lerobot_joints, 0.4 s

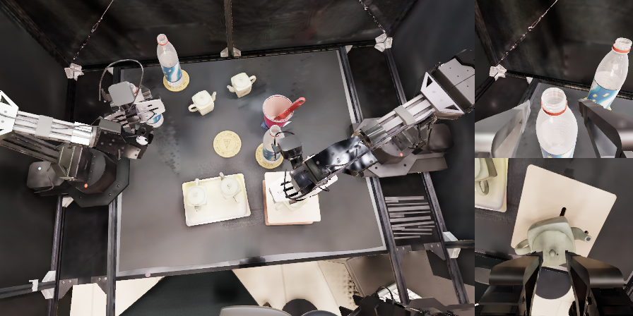R joints 24 5 3 -1 83 100, -156 -124 204, -1 0 -100, 25 -97 0, 24. L joints -7 -14 51 61 92 -134, 179 297 215, 90 24 -36, 25 -97 0, 52. Camera -273 28 933, 30 -2 -95, -10 -100 -1
{"right_j1.pos": 24.1, "right_j2.pos": 4.7, "right_j3.pos": 3.3, "right_j4.pos": -0.5, "right_j5.pos": 82.7, "right_j6.pos": 100.1, "right_grip.pos": 46, "left_j1.pos": -7.3, "left_j2.pos": -14.0, "left_j3.pos": 51.1, "left_j4.pos": 61.2, "left_j5.pos": 92.2, "left_j6.pos": -133.5, "left_grip.pos": 99}

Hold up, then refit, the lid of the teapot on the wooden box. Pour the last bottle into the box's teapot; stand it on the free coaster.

{"right_j1.pos": 24.1, "right_j2.pos": 5.0, "right_j3.pos": 4.2, "right_j4.pos": -0.6, "right_j5.pos": 81.7, "right_j6.pos": 100.1, "right_grip.pos": 44, "left_j1.pos": -3.6, "left_j2.pos": -14.6, "left_j3.pos": 52.9, "left_j4.pos": 63.7, "left_j5.pos": 88.7, "left_j6.pos": -133.3, "left_grip.pos": 100}
